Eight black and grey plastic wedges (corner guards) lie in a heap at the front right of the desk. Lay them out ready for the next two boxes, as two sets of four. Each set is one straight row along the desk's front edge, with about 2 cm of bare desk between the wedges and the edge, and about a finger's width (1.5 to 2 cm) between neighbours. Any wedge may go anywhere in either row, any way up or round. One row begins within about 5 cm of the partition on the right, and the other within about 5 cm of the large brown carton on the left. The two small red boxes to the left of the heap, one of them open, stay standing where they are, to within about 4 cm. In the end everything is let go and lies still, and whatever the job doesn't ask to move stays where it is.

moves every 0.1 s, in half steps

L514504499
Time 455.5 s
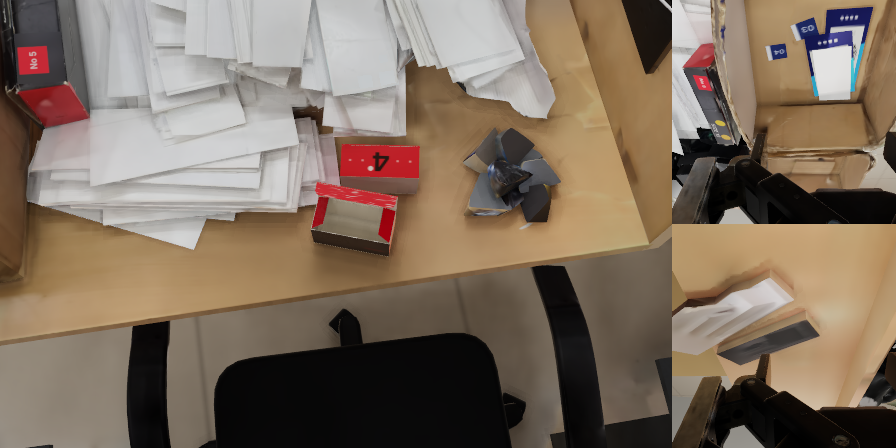C571 R610617354494586550401501485088e617579202 L360620320494589546401500487088e394577174

L528506499496500500500
L557512495492500499500
L583516494490500497500
L583514494490500497500
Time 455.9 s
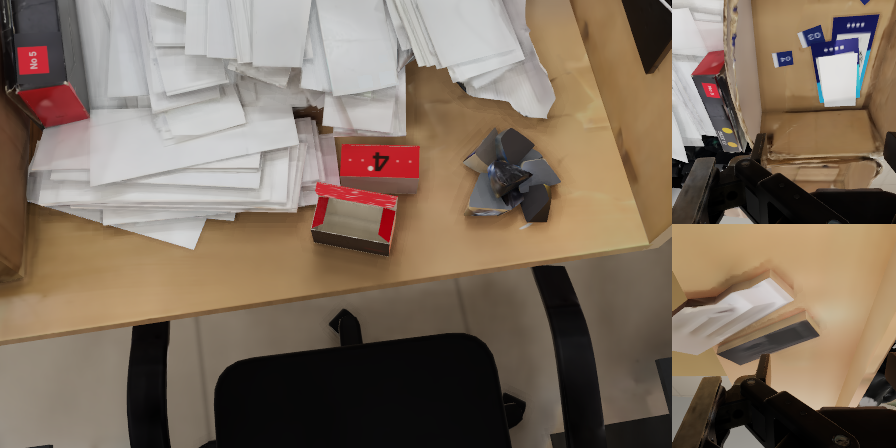C571 R610617354494586550401501485088e617579202 L366622320494590543401499488088e394577175

L589516492490500497500
L593518491490500497500
L599520489488498495500
L577514489492498495500
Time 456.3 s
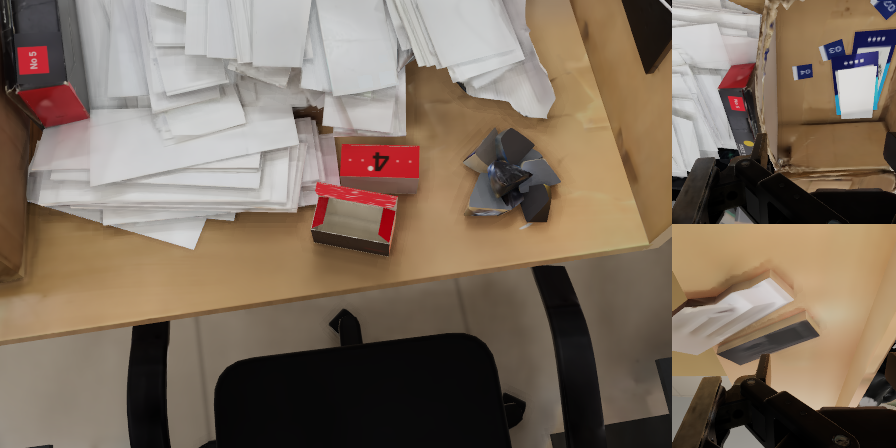C571 R610617354494586550401501485088e617579202 L379625319494592538401499488088e394577175

L577516491490500497500
L581516490490500495500
L595518491488500495500
L577512493490498497500
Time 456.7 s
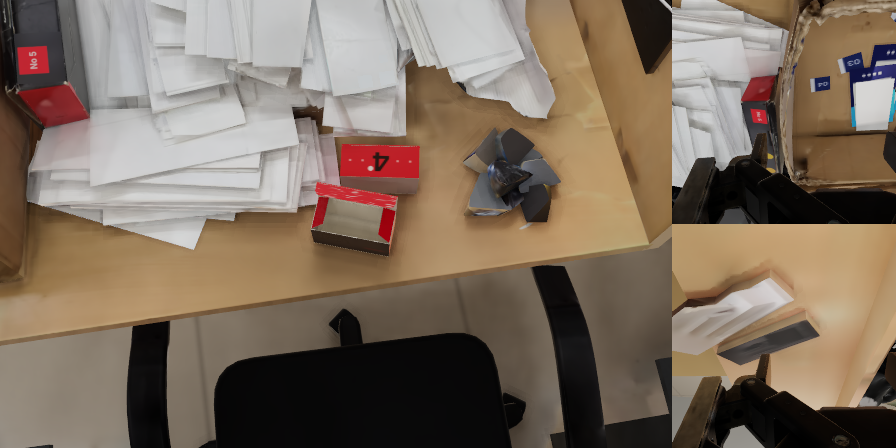C571 R610617354494586550401501485088e617579202 L390628318495594535401499488088e393576175

L581512494488498497500
L585510494488500497500
L597510493486500495500
L579506495488500495500
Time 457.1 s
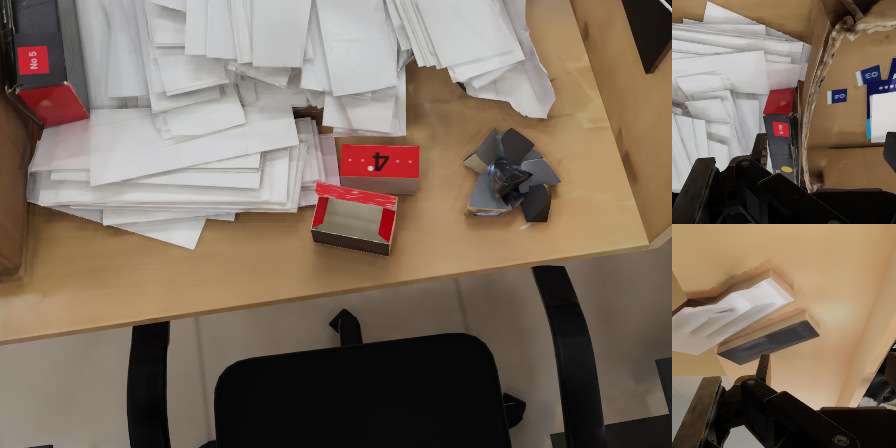C571 R610617354494586550401501485088e617579202 L401631317495595531401499488088e393574177

L581508494488500497500
L587508494486498497500
L599512491484498495500
L581506494488498497500
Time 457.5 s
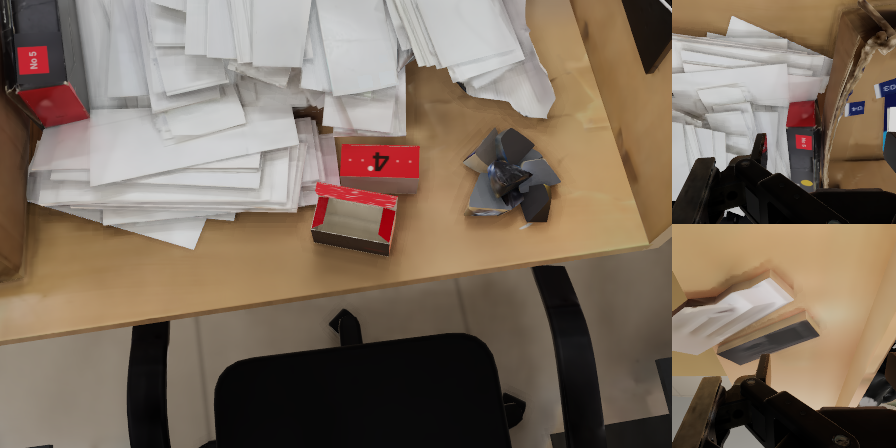C571 R610617354494586550401501485088e617579202 L411633316496596526401499487088e392571180

L583508494488500497500
L587508492486500495500
L599512491484500495500
L579508491486498495500
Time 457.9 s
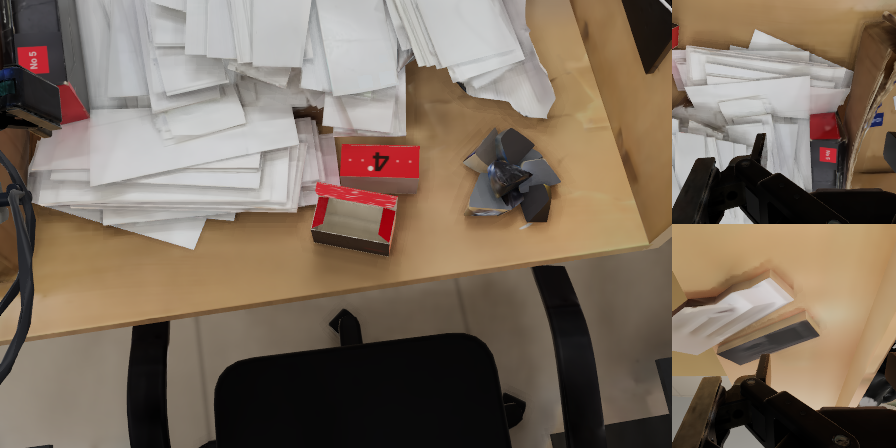C571 R610617354494586550401501485088e617579202 L424635315497598521401499488088e393567185

L583508494486498497500
L587510492486498497500
L599512489484500497500
L581508492488500497500
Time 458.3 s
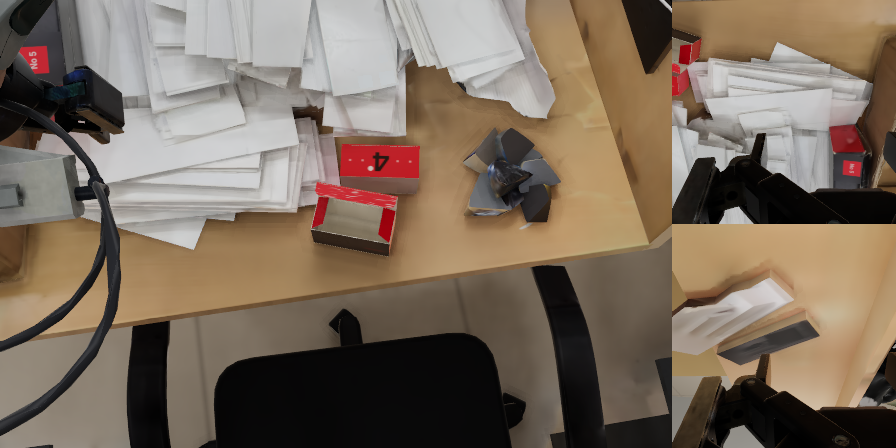C571 R610617354494586550401501485088e617579202 L433638314497598517401499487088e394564191

L583508492486500495500
L587508490486498495500
L599510489484498495500
L581508490486498497500
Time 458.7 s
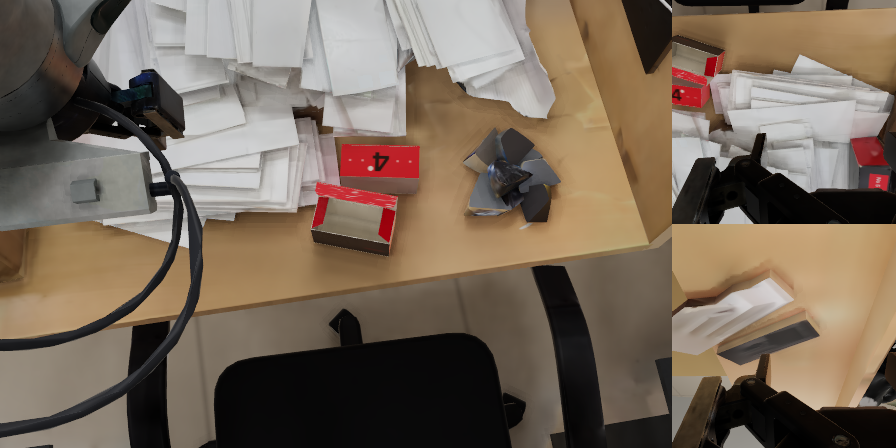C571 R610617354494586550401501485088e617579202 L445640313498599513401500488088e395561197

L583508490486498497500
L581508492486498497500
L579508491486498497500
L565504494488498497500
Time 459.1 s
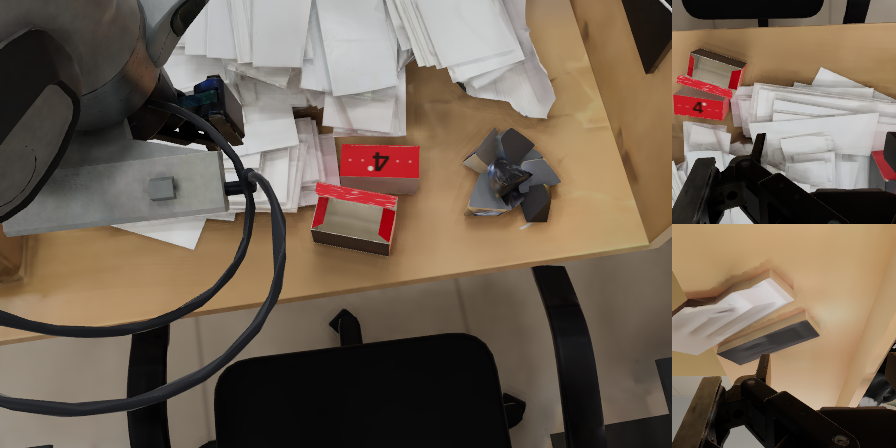C571 R610617354494586550401501485088e617579202 L457643312498600507401499488088e397557205

L557502495488498497500
L546500498490498497500
L540498498492498497500
L534498499492498499500
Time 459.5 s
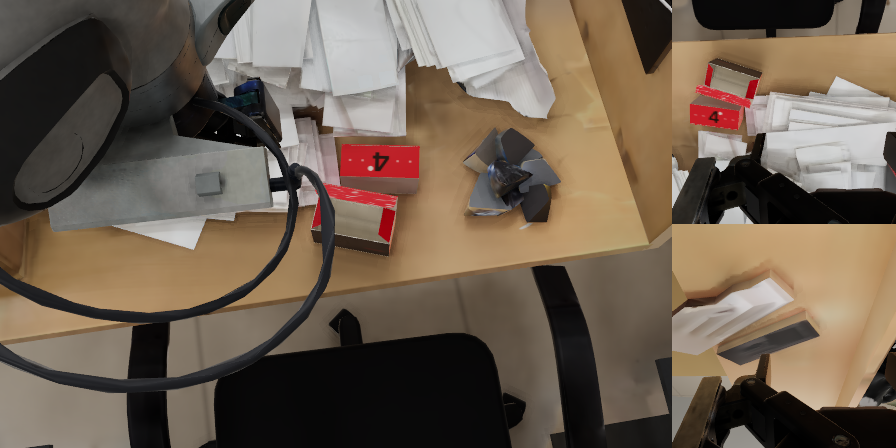C571 R610617354494586550401501485088e617579202 L464644311500600504401500488088e398555211

L530496499494498499500
L522494500494498499500
L520494502
L518494502
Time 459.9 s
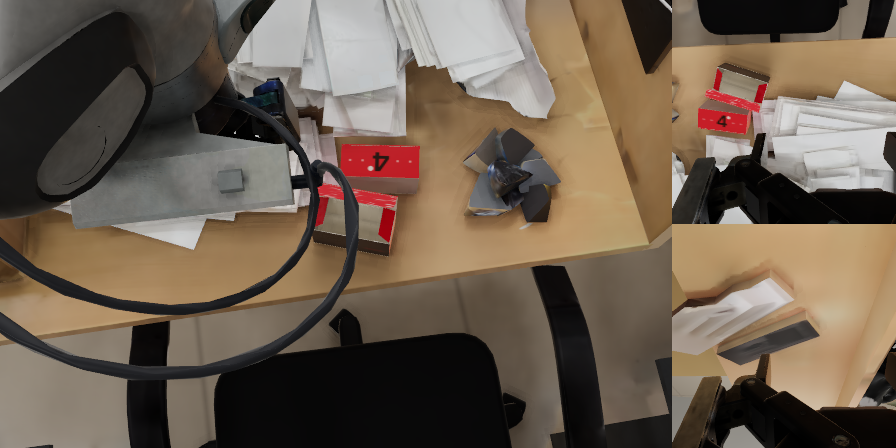C571 R610617354494586550401501485088e617579202 L467645311500600502401501488088e398555213

L520496500
L518496500496496502500
L512494501
L506494505
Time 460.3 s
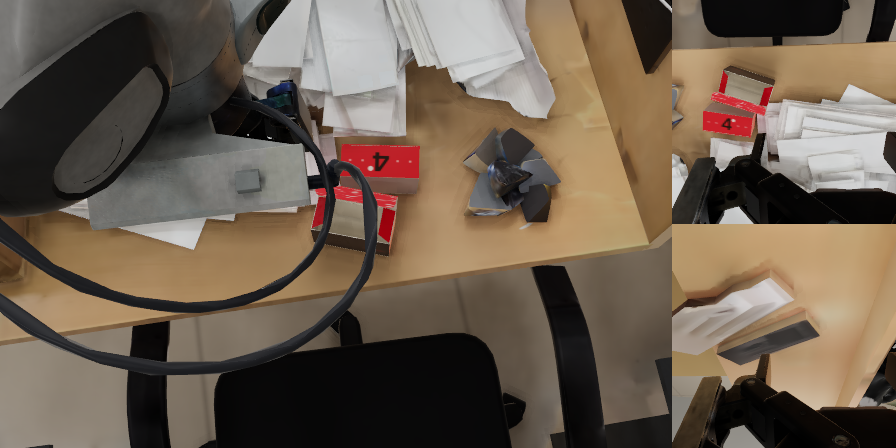C571 R610617354494586550401501485088e617579202 L469645311501600501401501488088e399554215

L502492504
L500492504
L500492502
L500492502
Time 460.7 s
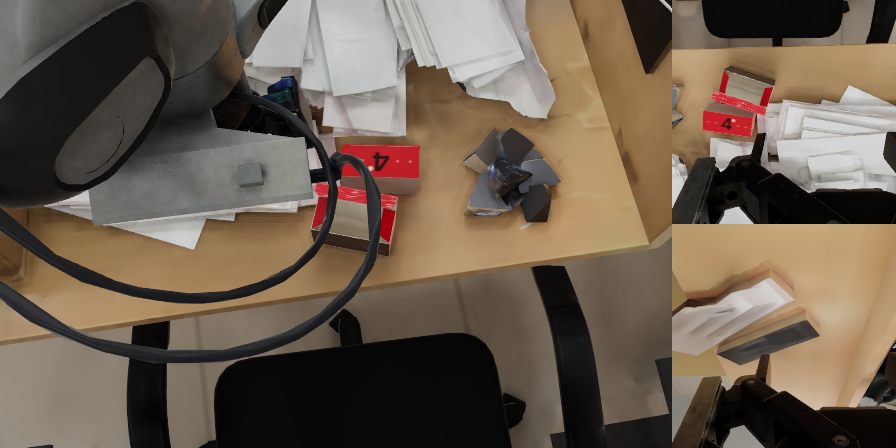C571 R610617354494586550401501485088e617579202 L469644311501600500401501487088e399554216

L500496502
hold
hold
hold
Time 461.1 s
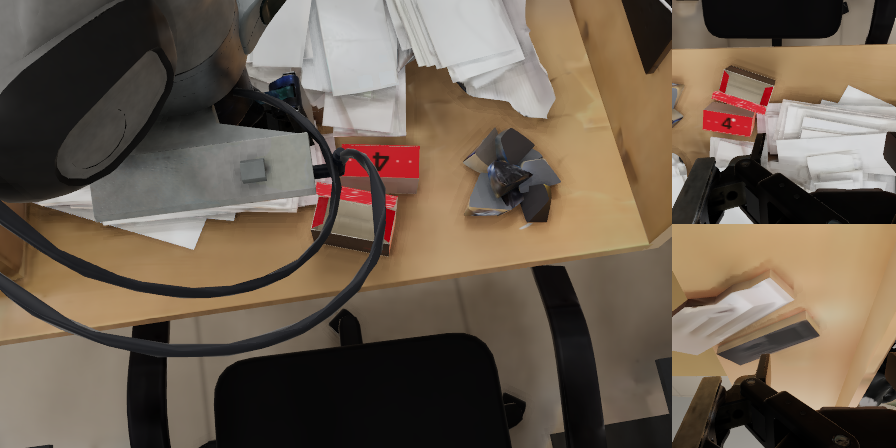C571 R610617354494586550401501485088e617579202 L470644311500600500401500486088e399554216

hold
hold
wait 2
L512504505
L525508508
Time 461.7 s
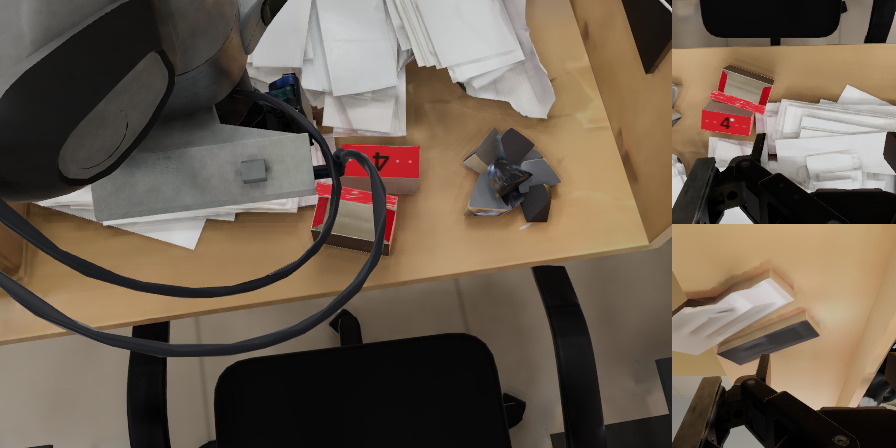C571 R610617354494586550401501485088e617579202 L470644311499600500401499487088e400554217

L550518519
L574526527
L576528529
L583532532497502494500
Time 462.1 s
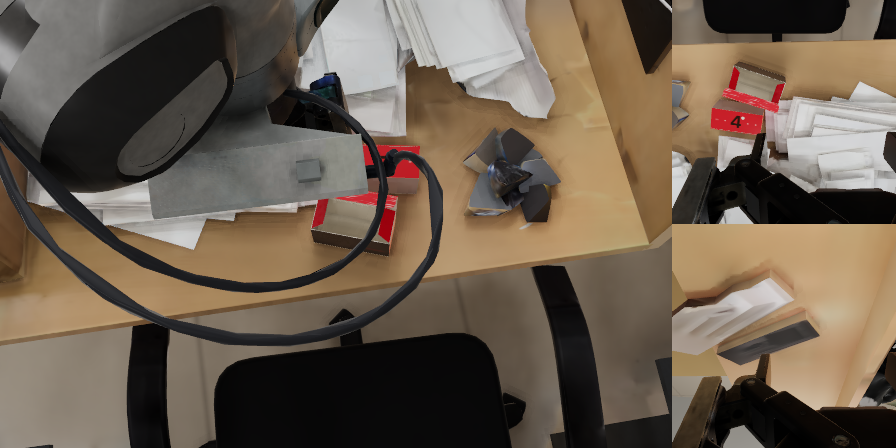C571 R610617354494586550401501485088e617579202 L477647313498600501401498486088e401553225

L589534534497502494500
L595536537497500494500
L580528528497500494500
L584530526495500493500
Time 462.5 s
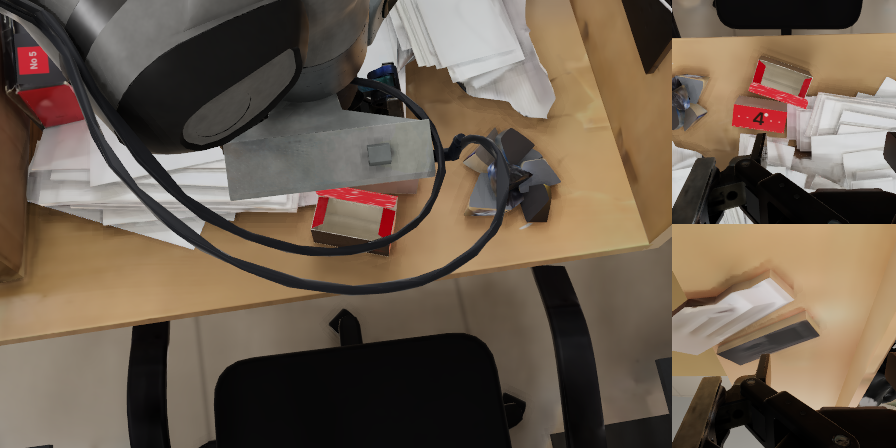C571 R610617354494586550401501485088e617579202 L487651317497600502401498486088e401553240

L586530528497502494500
L596534529499502494500
L585528516497502494500
L591534513495502493500
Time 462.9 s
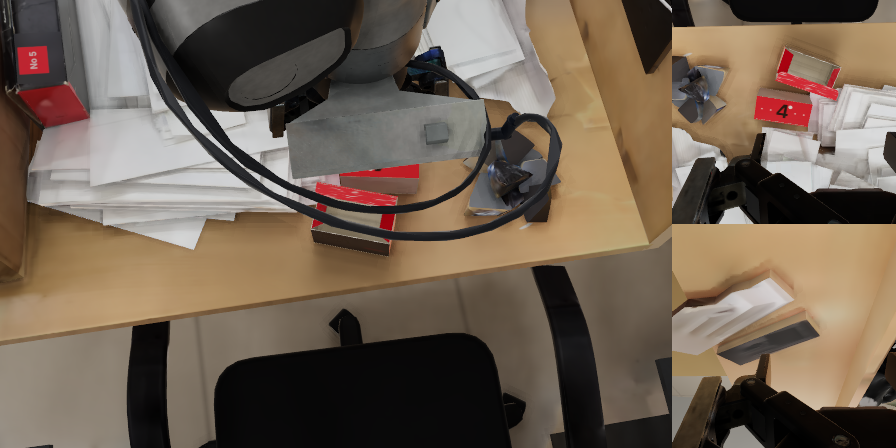C571 R610617354494586550401501485088e617579202 L498655323498600502401499486088e402557259

L591538513494502495500
L597540517
L577534509
L580540507
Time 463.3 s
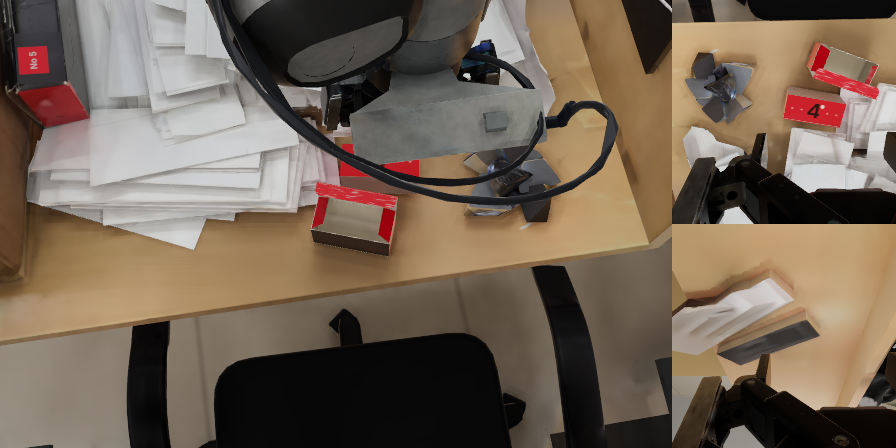C571 R610617354494586550401501485088e617579202 L509659327500600502401500486088e406564272

L581544510
L587548512
L574540505
L576546503
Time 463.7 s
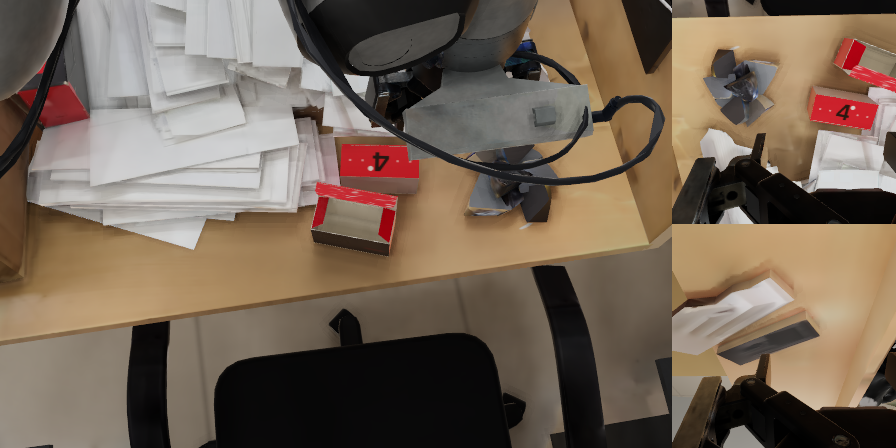C571 R610617354494586550401501485088e617579202 L519665330500600501401500486088e413572280

L578550505
L584554508
L570544503
L572550501
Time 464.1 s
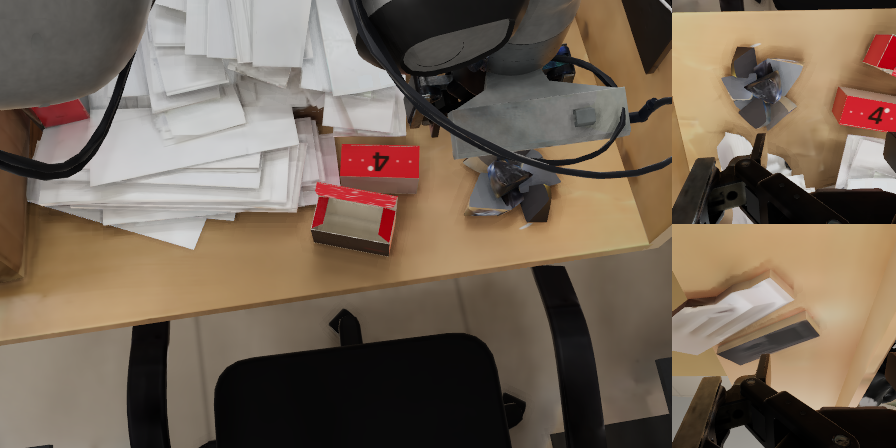C571 R610617354494586550401501485088e617579202 L528672333500600500401500486088e420580285

L568550500
L566548500
L557540495
L551536493
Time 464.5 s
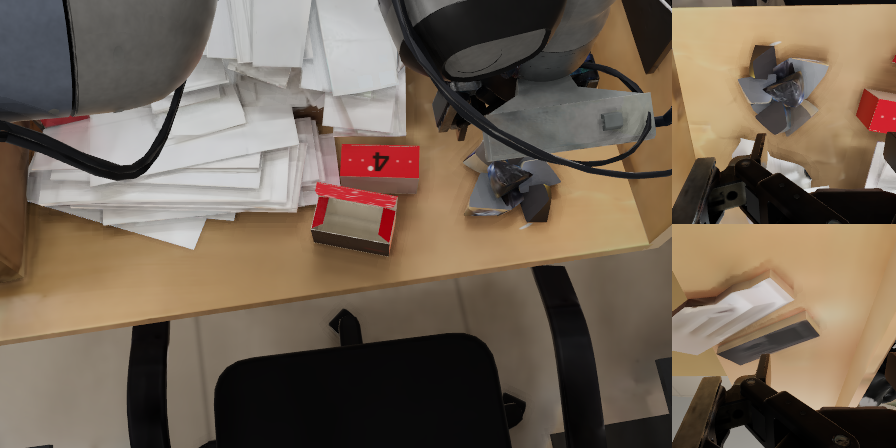C571 R610617354494586550401501485088e617579202 L535679335500600500401500486088e427588287

L543530492
L539524492
L533520489
L531518489
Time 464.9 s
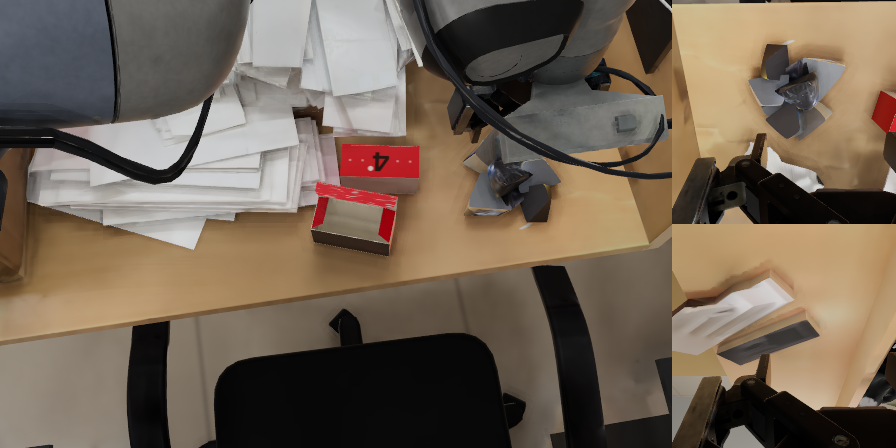C571 R610617354494586550401501485088e617579202 L539683336500600500401500485088e431593288

L527514486
L525514486
L526516484
L526516484
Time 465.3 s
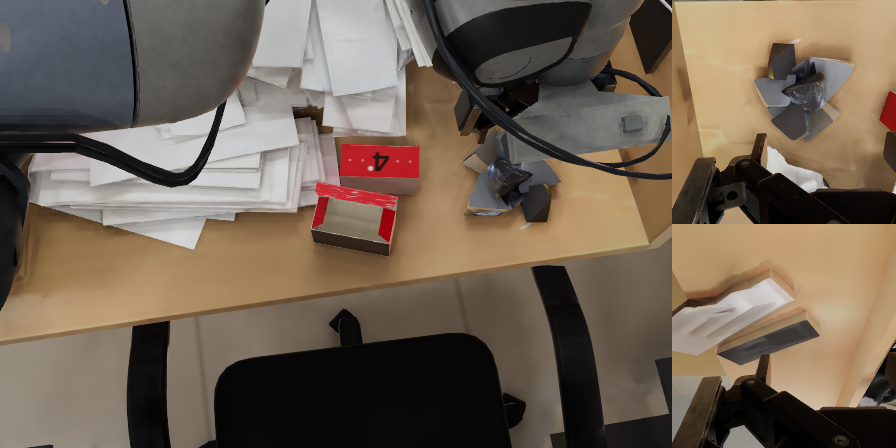C571 R610617354494586550401501485088e617579202 L540684336500600500401500485088e433595288

L524514484
L520508484
L516504483
L514502483
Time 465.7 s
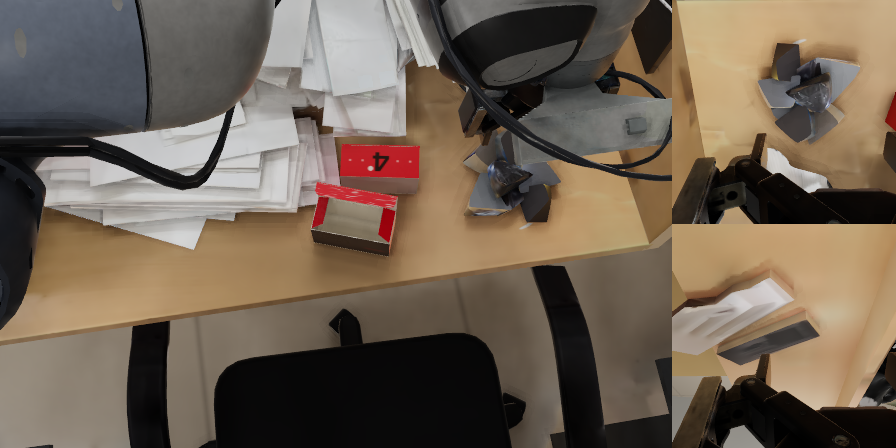C571 R610617354494586550401501485088e617579202 L541686336500600499401500485088e434597288

L512502483
L512502481
L512502483
L507502489
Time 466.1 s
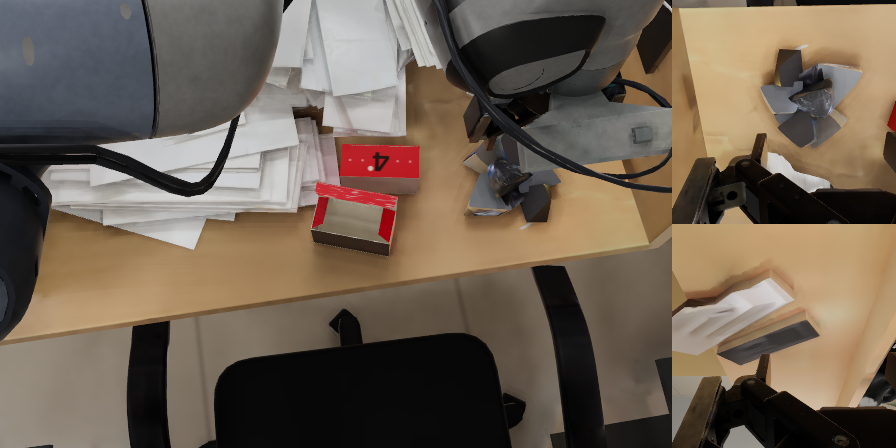C571 R610617354494586550401501485088e617579202 L543686334500600500401500486088e435597287

L502500496
hold
L498500504
hold
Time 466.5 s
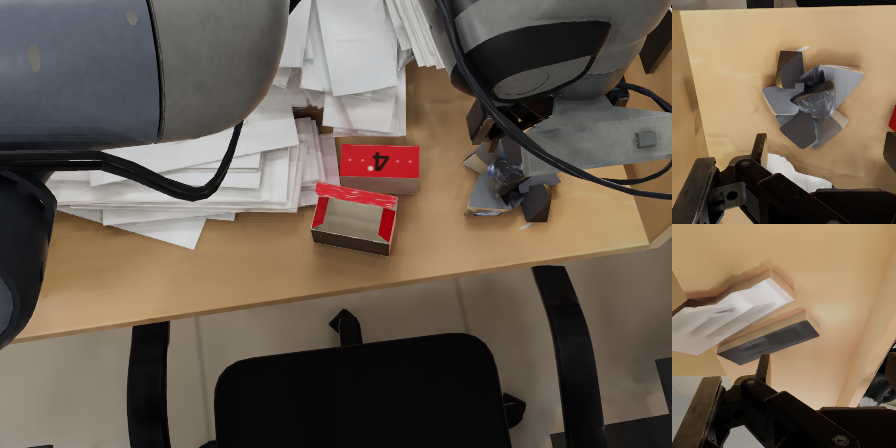C571 R610617354494586550401501485088e617579202 L543686334500600501401500486088e435597287

hold
hold
hold
L498502496498504500500
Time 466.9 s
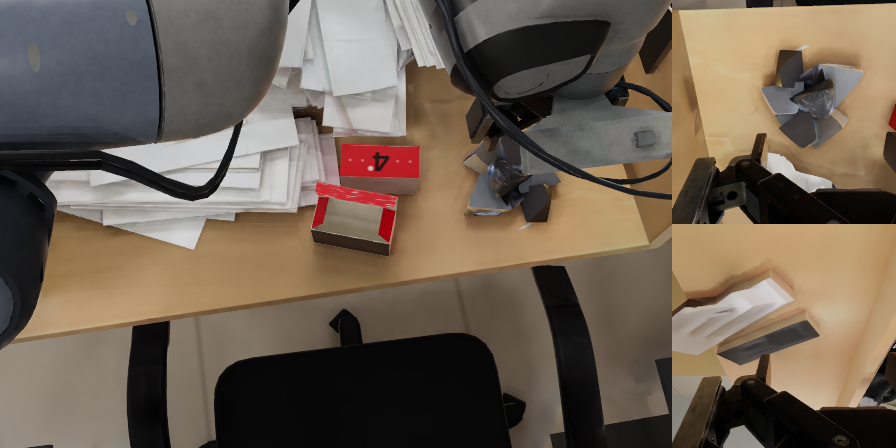C571 R610617354494586550401501485088e617579202 L543686334500600501401500487088e435597287

L497506494500510500500
L493514487500520504500
L488520483501530506500
L484528476501540508491
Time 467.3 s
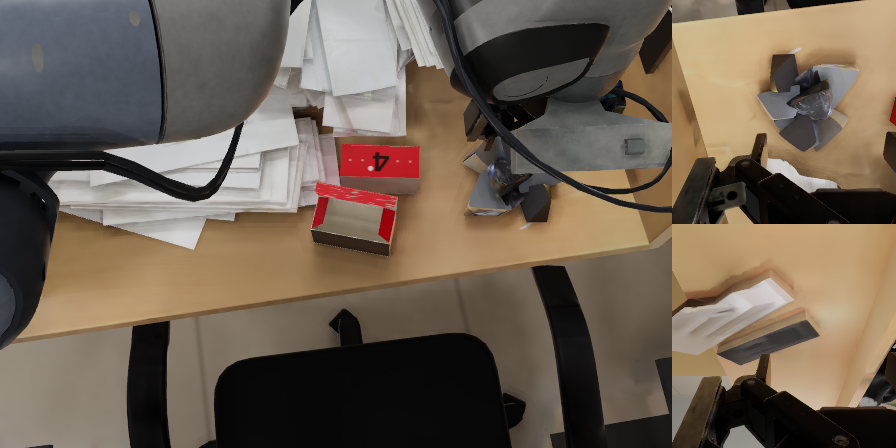C571 R610617354494586550401501485088e617579202 L542687334498600500400498498088e435597287

L483532470503548508491
L481532468505552511487
L481532466505554511500
L481532468505554509492
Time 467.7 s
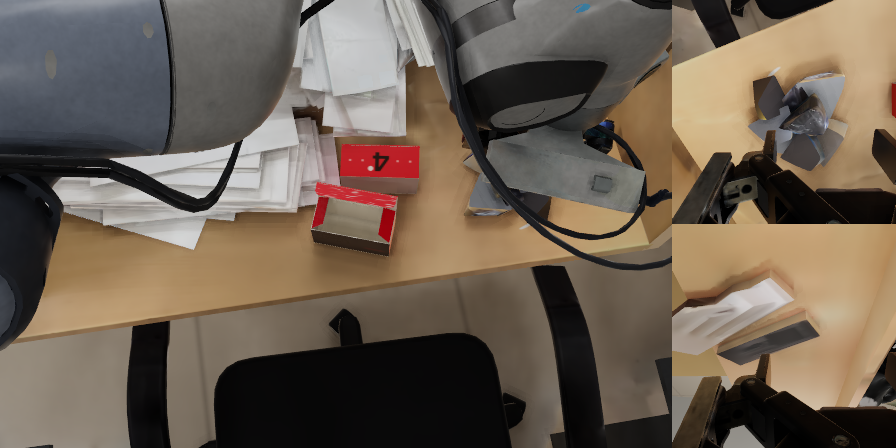C571 R610617354494586550401501485088e617579202 L540692330493600502403493524075e436598287

L481530468505556509500
L483532472507556509492
L482532474507556507495
L486538481506540505500
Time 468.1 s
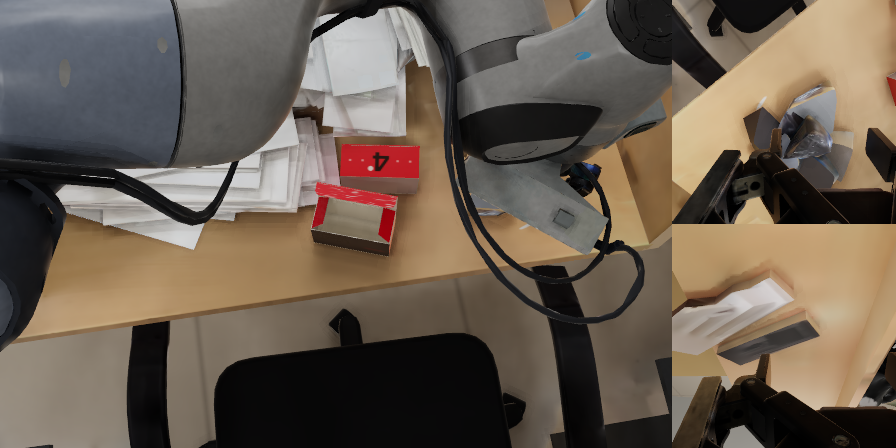C571 R610617354494586550401501485088e617579202 L537698327489599506414488549067e436597287

L485544485506524501500
L489550493504510498500
L490554499504506498500
L492544501
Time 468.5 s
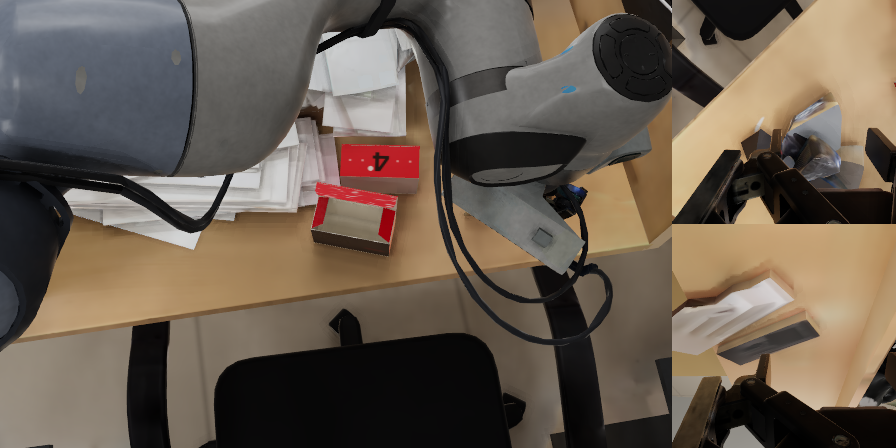C571 R610617354494586550401501485088e617579202 L536703325488599507417486554066e436598287

L494540501
L498534502
L498532502
L500524500
